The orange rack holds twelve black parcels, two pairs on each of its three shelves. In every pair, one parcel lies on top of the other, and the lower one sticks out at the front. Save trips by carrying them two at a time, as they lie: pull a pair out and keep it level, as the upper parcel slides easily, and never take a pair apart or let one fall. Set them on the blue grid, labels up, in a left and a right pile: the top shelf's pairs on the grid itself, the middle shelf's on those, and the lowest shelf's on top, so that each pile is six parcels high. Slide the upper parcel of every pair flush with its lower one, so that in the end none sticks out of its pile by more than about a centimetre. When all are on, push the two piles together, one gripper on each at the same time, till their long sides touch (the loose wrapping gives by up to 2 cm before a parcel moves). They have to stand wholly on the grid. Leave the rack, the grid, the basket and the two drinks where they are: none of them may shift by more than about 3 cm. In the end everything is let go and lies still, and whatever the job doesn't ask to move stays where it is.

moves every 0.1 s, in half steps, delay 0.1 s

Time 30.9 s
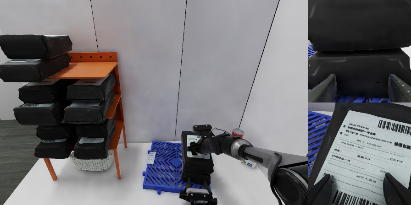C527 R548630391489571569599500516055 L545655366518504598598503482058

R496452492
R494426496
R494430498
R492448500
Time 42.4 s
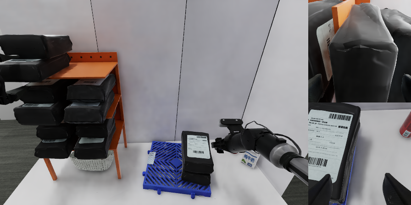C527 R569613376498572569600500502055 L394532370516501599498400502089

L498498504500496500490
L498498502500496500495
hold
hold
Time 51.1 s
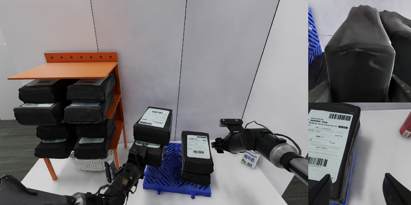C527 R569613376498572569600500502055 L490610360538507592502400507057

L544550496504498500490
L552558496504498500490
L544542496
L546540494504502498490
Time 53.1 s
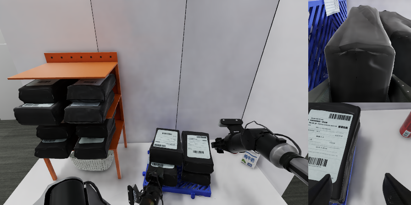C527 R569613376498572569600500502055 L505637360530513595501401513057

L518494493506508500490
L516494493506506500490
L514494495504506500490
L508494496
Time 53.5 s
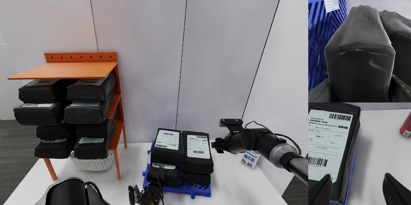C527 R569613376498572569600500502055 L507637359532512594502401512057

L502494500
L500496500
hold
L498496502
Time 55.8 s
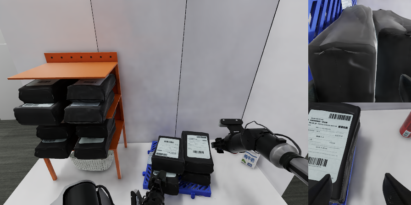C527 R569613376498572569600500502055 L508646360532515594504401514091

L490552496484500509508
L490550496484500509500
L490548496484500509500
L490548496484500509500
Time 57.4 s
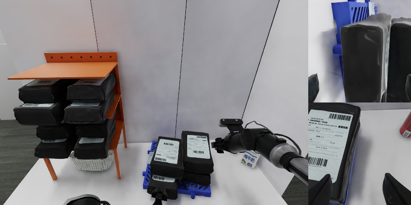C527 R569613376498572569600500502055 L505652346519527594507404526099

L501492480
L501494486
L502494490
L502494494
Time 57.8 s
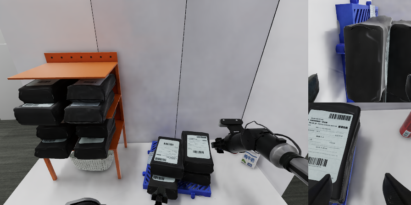C527 R569613376498572569600500502055 L505652344517528595507404527099

L502494494
L502494494
L502494494
L502494496
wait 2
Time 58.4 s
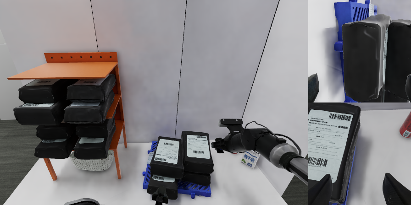C527 R569613376498572569600500502055 L506651343517527595506404527099

hold
hold
hold
L500502500506510544460
L500502500514522587460
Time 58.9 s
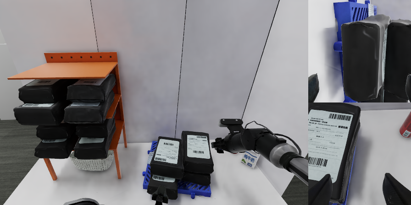C527 R569613376498572569600500502055 L506651343517527595511404526085

L500502500519532619473
L502500500520536627492
L504500500522538629500
L504500500522538631500
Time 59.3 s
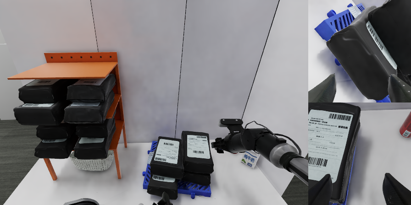C527 R569613376498572569600500502055 L505652343516529594573432508058

L504500500522538631500
L504500500522538631500
L507508514516526587500
L511516531510514544500
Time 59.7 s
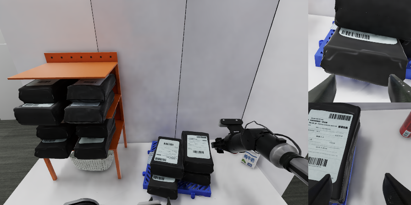C527 R569613376498572569600500502055 L505652343516529594599496485058

R473502513500494500500 L512520545507504512500
R447502524500486500500 L510524552506502502500
R424502533498482500500 L508518548506502500500
R416504536498480500500 L508512542
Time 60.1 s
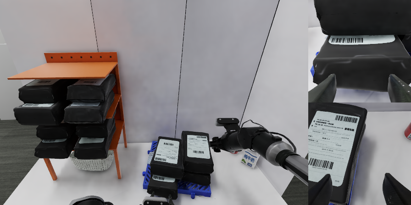C527 R564613378495572569600500506055 L506654349516527595599502483058

R414504536498482500500 L508510538506502498500
R441506523498488500500 L507510528
R441506521498488500500 L507508528
R435506527498486498500 L507506532504500498500
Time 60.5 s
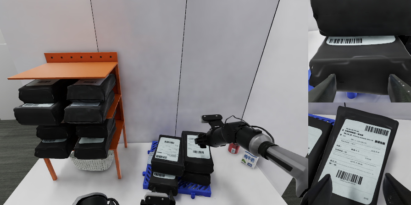C527 R552613384488573568599501516055 L507654354516525596598502482058

R422506533498482498500 L506506538506500498500
R441506523498486498500 L505510530
R443506523500488498500 L505508530
R435508529500488498500 L505508532504500498500
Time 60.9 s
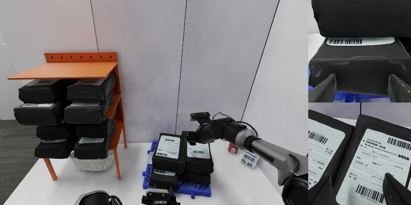C527 R541614389483573566597501523055 L508654358516522596599501483058

R420508534500484498500 L506508538506500498500
R443508523500488498500 L505508530
R445512526500490498500 L503508530504502500500
R441514531502490498500 L503508532506502500500
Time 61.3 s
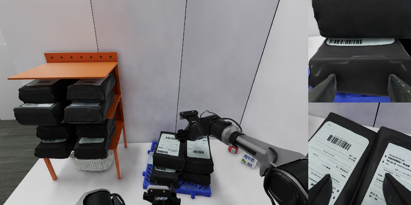C527 R531615394479573565596501529055 L509654362516520597599501483058

R432516537502488498500 L504508536
R445514528502490498500 L505508530
R459518524500492498500 L503506526504500500500
R469520523500494500500 L503508524
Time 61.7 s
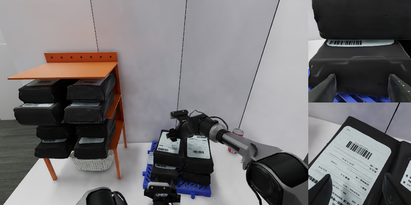C527 R522618400476572565594501534055 L510654366517517597599501483058

R473522521500494498500 L503510522
R475520515 L501510522502502500500
R475514513 L501510518
R479510511502494500500 L501512516
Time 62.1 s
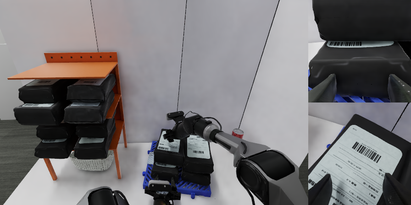C527 R519622403476573564593500536055 L510654369516516597599501483058

R479506511 L501512514
R481506511 L501512514502502500500
R481506511 L503512516
R482504509 L501512514
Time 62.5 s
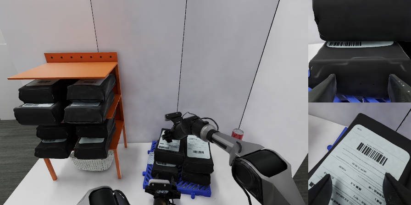C527 R518624405475573563593499537055 L510654370517515597598502483058

R484502505 L499510512
R488498501 L500508508
R488496499 L500508508
R490496500 L500510508
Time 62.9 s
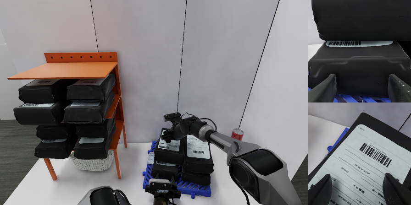C527 R517625406475573563593499538055 L510654371517515597598502483058

R490496500 L500508508
R492496500 L500508506
R496498500 L500506504
L500504502
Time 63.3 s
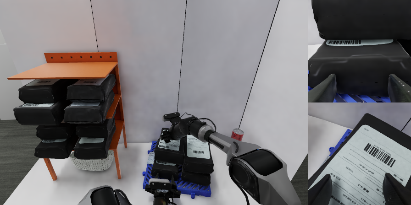C527 R516625406474573564592499538055 L510655372517514597598502482058

hold
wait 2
R500526500
R500552500498502500500
R500558498
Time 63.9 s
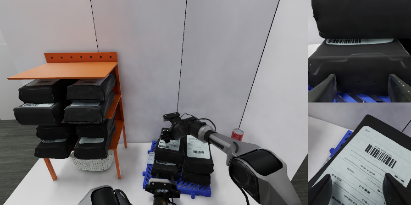C527 R515625406474572564592500538055 L510655372518514597598502482058

R502554496
R502532498
R504528496
R506528494
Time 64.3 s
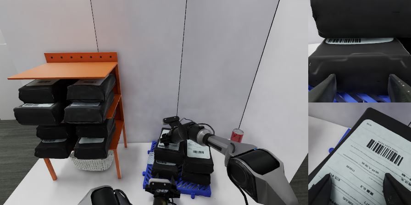C527 R515630407473571565593501537055 L510655372518515597598502482058

R506528492494500496500
R506526492494500496500
R506526492494500496500
R501526480494498496500
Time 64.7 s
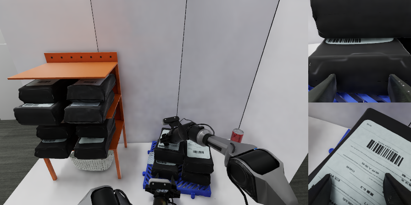C527 R515630407473570566593501537055 L510655372518515597598502482058

R495524468494494496500
R490522456494492496500
R486520445492490496500
R483520441492490496500
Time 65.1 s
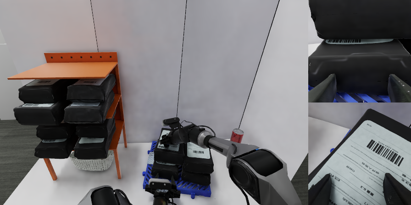C527 R514630404471569567592500539055 L510655372518515597598502482058

R483522443492490496500
R484522449490492496500
R488522455490494496500
R494520466490496496500
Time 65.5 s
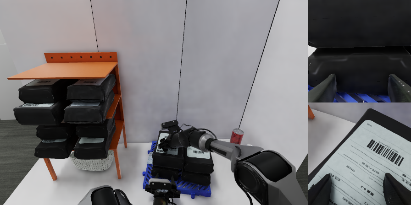C527 R511630398469569566590500543055 L510655372518515597598502482058

R497516474490498496500
R499514478490498496500
R501510480492498496500
R501506482492498496500
R501502482492500496500
R501498482492500496500
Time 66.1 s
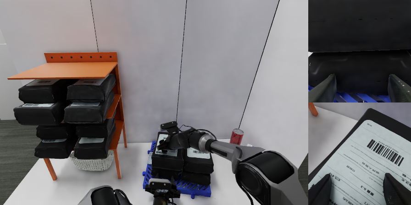C527 R511630397469569565590500544055 L510655372518515597598502482058

R501496484492500498500
R501488486494498498500
R501480488
R500454490
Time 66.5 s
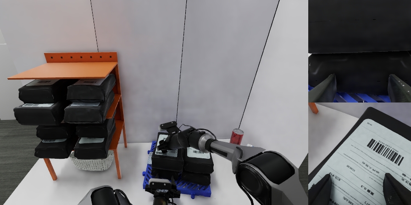C527 R511630396469571563590500544055 L510655372518515597598502482058

R500430492
R500436494
R498444498
R496458500506500504500
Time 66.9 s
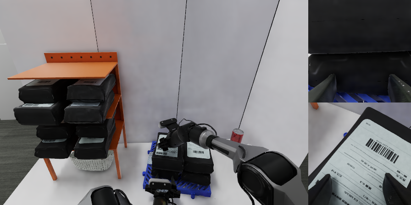C527 R512626394471575560590499544055 L510655372518515597598502482058

R494464502506500504500
R494464502506500504500
R496470502506500504500
R498480500
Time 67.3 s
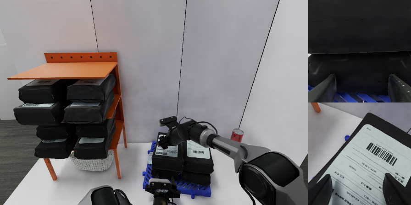C527 R511622394470573561590499544055 L510655372518515597598502482058

R500492500
hold
hold
hold
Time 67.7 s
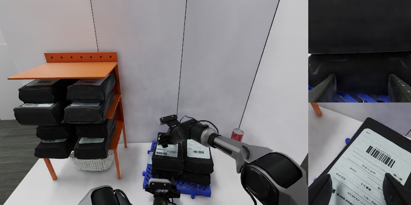C527 R511621394470573562590499544055 L510655372518515597598502482058

R522486493500506500500 L497496480496500500500
R545470486500510502500 L494494460494500500500
R567464479500514502500 L480478461492496494532
R581466476500516500500 L473462467493494486532
R587472474498518500500 L467450478495492482518
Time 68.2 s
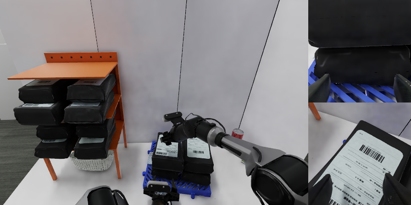C527 R518614391472571565592501539055 L508654367517518597599500483088

R563486483498512498500 L475462485497494486500
R565488483498512498500 L469458483497494482500
R571486479498514498500 L459448480495492476500
R585480474498518498500 L449436478495490470500
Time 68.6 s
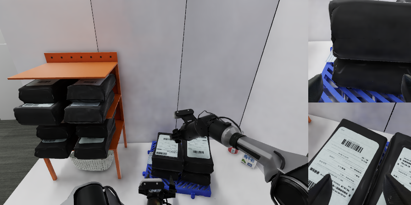C527 R527610389475570567594501534055 L503648366515518597599492486089

R563488481498514498500 L463450484497492478500
R563488481498514498500 L461454484497492478500
R571488477498514498500 L453450482497492476500
R587482474500518496500 L445440479495490470500
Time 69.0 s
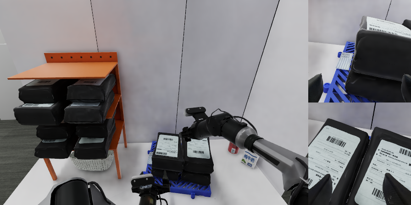C527 R538605385480569569597502525055 L496638363513517598597477491089

R565488481500514496500 L459456486497492478500
R563490479500514498500 L459458486497492478500
R571488477500514496500 L455456484497492476500
R585484472500518496500 L445446481495490472500
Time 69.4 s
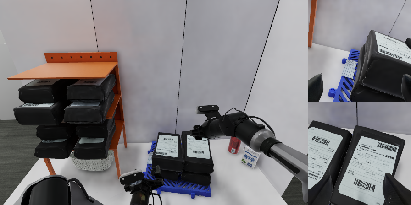C527 R549600382486568572598502517055 L490629361511516598593464496089

R563490479498514496500 L461460486497492478500
R561490477498514498500 L461462486497492478500
R569488475500516498500 L455460486497492476500
R581482472502520498500 L447452482495492470500
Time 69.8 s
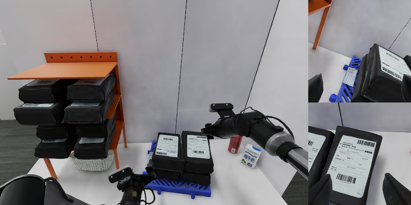C527 R559596378493566575600501509055 L483621359509515599588452500089

R559490479500514498500 L461466486497494478500
R559490477500514498500 L463466486497494478500
R567490475500516498500 L459464484497494476500
R579484470502520498500 L451454482497494472500
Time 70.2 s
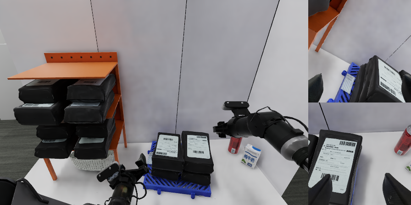C527 R570591375500564577600501500055 L477614357507514599580440503089

R559490477500514498500 L463468486497496478500
R559490477500516498500 L463468486499496478500
R565488475502518498500 L457464484499494474500
R575484471502522498500 L453458482499494472500
